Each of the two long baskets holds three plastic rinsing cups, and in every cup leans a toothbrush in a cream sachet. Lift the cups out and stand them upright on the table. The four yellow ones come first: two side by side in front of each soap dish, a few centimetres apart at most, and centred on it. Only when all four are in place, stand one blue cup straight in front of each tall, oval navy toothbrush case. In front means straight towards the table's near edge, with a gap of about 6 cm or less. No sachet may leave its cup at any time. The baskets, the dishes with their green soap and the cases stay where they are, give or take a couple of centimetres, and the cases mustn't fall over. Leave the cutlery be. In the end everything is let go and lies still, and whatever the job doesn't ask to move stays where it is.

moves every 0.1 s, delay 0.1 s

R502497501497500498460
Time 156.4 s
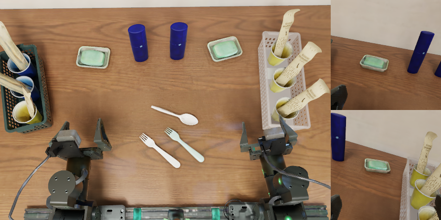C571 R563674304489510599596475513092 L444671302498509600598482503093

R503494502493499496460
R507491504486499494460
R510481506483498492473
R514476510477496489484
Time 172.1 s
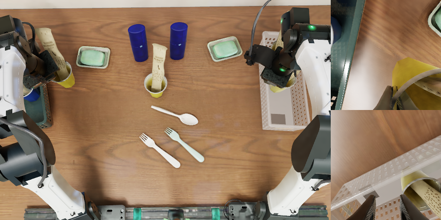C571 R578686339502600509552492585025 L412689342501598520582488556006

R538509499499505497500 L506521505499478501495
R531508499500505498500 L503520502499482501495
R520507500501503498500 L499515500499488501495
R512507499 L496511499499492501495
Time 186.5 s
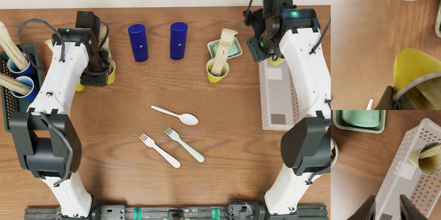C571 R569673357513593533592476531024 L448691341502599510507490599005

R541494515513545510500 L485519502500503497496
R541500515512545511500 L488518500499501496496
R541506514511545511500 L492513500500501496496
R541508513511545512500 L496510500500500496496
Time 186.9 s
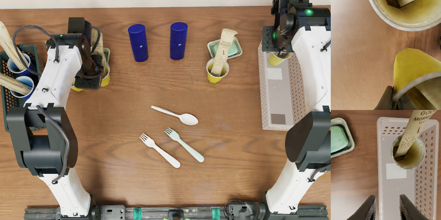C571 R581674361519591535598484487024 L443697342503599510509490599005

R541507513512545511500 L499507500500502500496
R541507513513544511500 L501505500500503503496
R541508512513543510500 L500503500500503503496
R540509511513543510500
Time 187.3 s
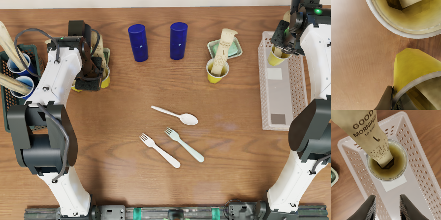C571 R592680365524591534585497447024 L443700341503600509510490599005

R535511508511538508500
R530513505509533507500
R526514500506527505500
R524516495504523504500
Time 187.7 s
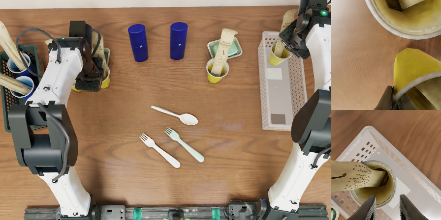C571 R601686368527591531562508422024 L443700341501600509511491599005

R519514495503516502500
R513514494501511501500
R501513496499503499500
R492511499497497498500
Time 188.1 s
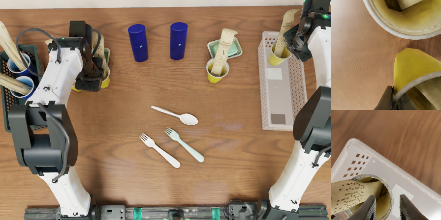C571 R604690368529591531550513415024 L443700341501600509512491599005

R494507498497497498500
R496504498498498498500
R500503497
R503503496
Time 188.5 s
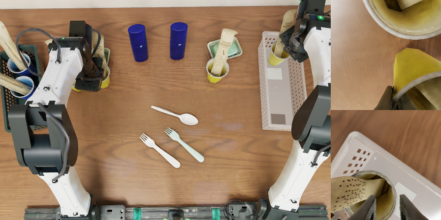C571 R602692368528591531552512415024 L443700341501600509512490599005

R503502496
R503502496
R503501497
R502499498
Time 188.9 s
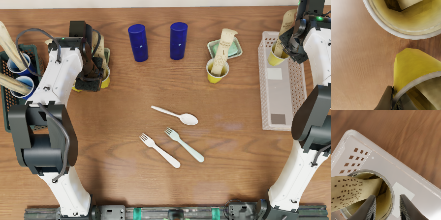C571 R603693367529591529552511415024 L443700341501600509512490599005

R501498499
R501498500
R500497500
R500497501
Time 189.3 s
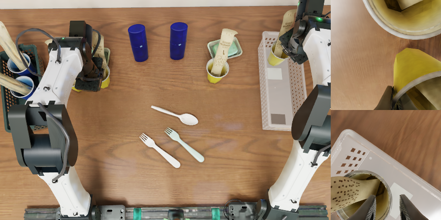C571 R603693367530591529552510415025 L443700341501600509512490599005

R500497501
R500497501
R500497501
R500497501
R500497501
R500497501
R500497501
R500497501
R500497501
R500498501
R500498501
R500498501
R500498501
R500503500 L501503500
R500509500 L501507500
R500512499 L500510499
R499515494 L500512498
R499512494 L500510499
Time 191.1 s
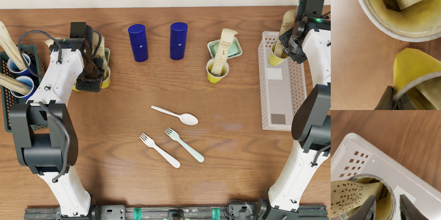C571 R603694368530590531552512416025 L443702342501599510512490599005

R499510494 L500508499
R499508495 L500505499
R499507496 L500504499
R499505496 L500502499
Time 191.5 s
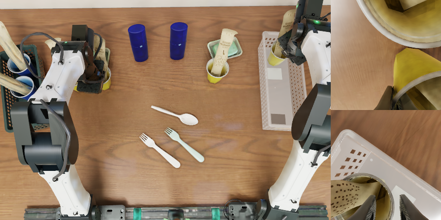C571 R603696368530590530552511415025 L443705342501600510512490599005

R499503498
R499508499
R500511500
R498517501
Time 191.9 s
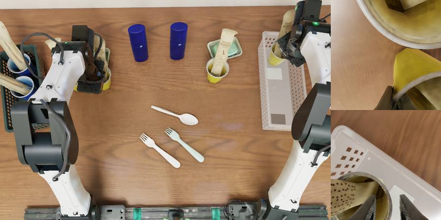C571 R603697367530591530552511415025 L443705342501600510512490599005

R496519502499499501500
R496519502
R495521501497498501500
R494522500497498501487
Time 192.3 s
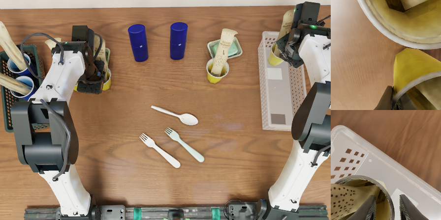C571 R603699368530590532552512416025 L443705341501600510512490599005

R495522500496498501487
R495521498496499501493
R496519498496499501500
R496517499496499501500
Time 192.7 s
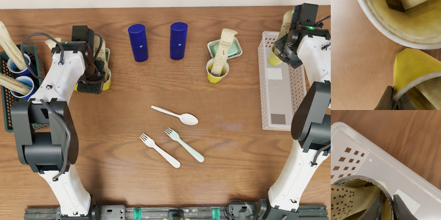C571 R603701369530590532553513416012 L443705341501600510512490599005

R496516499496499501500
R496516499496499501500
R497512499497499501500
R498505500
